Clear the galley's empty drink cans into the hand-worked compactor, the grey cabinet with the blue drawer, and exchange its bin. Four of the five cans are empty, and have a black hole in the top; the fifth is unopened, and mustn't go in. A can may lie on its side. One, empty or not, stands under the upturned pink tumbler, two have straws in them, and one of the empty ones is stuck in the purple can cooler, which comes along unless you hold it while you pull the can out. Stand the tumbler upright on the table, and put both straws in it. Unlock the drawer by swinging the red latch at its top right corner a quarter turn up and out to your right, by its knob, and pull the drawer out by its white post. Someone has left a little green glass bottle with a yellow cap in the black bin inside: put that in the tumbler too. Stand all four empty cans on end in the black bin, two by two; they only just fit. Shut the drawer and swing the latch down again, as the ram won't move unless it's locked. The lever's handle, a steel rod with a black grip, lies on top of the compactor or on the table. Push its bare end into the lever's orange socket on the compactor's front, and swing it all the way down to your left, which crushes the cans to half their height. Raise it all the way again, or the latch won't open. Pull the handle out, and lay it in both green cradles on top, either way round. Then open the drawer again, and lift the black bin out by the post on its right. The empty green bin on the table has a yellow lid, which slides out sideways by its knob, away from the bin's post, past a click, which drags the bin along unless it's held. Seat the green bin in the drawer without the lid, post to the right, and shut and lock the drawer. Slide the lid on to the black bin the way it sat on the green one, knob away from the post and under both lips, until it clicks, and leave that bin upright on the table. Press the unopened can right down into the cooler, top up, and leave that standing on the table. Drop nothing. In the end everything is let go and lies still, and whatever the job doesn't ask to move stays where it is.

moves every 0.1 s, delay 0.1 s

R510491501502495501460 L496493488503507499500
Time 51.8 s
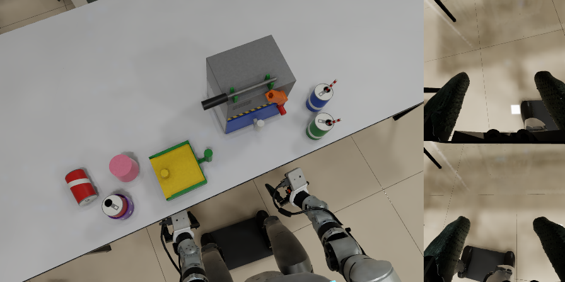C574 R555756295454565560586518547074e578687240 L472768265467574559594521526074e494694213

R521482502504491502460 L492486476506514499500
R517483504504492501475 L491482488507512500500
R516480506505492502493 L493477495509514499500
R521477505506490503500 L492478484509516498500
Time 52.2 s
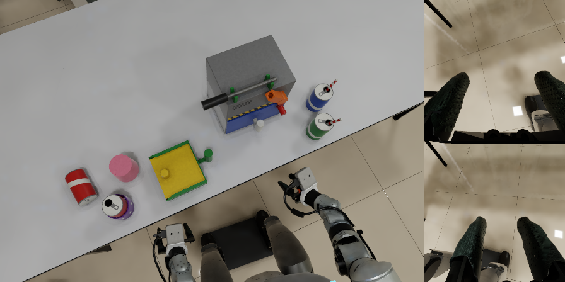C574 R561751295448563557581517555035e583687238 L470766257476572565597520514074e493695201

R520481505505493502500 L491482485507512499500
R519477506506493503500 L491478487508513499500
R523473506506492503500 L489475480508515498500
R530465509508492503500 L480466471509518499500
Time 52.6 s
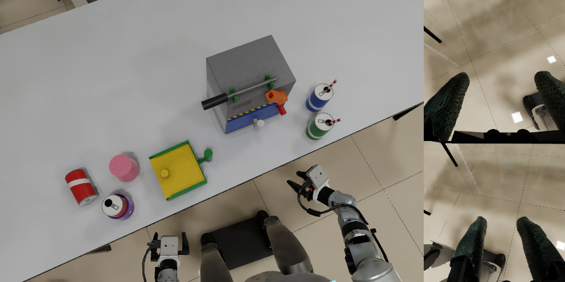C574 R567745295439559554574516566034e588685238 L468760250491568573599517497074e489692193

R527463510509493504500 L480461473510519498500
R524460511509495504500 L476454475510518498500
R523458512509496504500 L473449476509517498500
R519455513509499503500 L471443484507513499500
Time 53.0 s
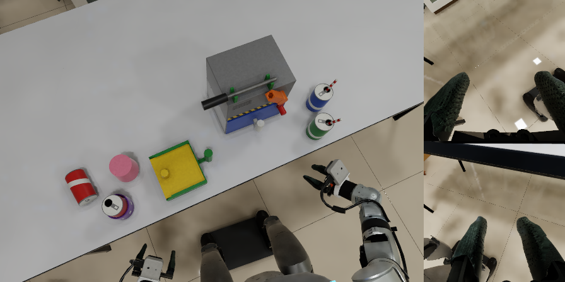C574 R576733298432552552566512574034e595681238 L462747240513561578595515473074e480687185

R516453515509501503500 L469440491506510500500
R510451516509504504500 L470436503505506500500
R507450518509506504500 L469435510504503500500
R502450518509509503500 L471436517
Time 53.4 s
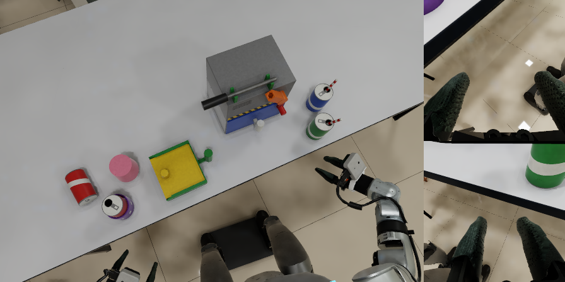C574 R580719301431546555565508575034e600679234 L453728236524558578590516460074e473678180

R500449519509510503500 L472436522502498500500
R495449519508512503500 L473438527501496500500
R494451519508513503500 L475438532500495500500
R490453518507514502500 L479443539500493499500
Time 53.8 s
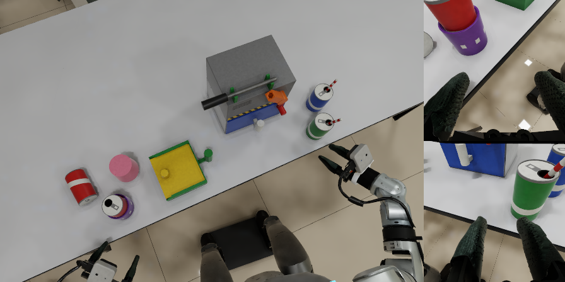C574 R578704306436539566573504568034e602678230 L445709243525559577590515460074e466667179

R487457518507515502500 L483447545500491498500
R485466516506514502500 L489460545500490497500
R484473515505512501500 L495473541499490496500
R484479514504511500500 L498481538498490495500
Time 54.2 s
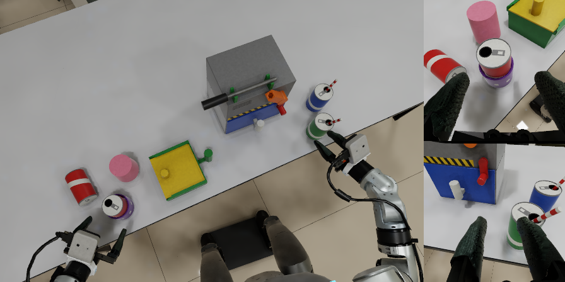C574 R572692312447533578583501555034e600679231 L440694258520560578594512467074e459660186

R490486508502506500500 L498488523498493497500
R488493507501506500500 L500495522498492497500
R484496509501506500500 L502496530499491498500
R480496511502507500500 L504492537500490497500
